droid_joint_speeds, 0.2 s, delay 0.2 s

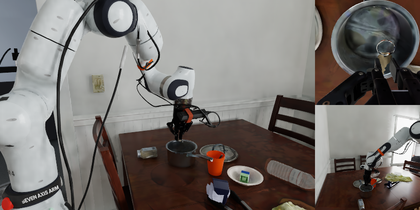R joints -31 28 28 -115 -3 143 -71, 615 -19 127, 3 15 -99, -93 38 3, 20. Camera -125 -592 527, 70 67 -24, 69 -73 -3

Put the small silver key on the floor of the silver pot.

[0.03, -0.01, -0.03, 0.00, 0.03, 0.00, -0.02, 1.00]
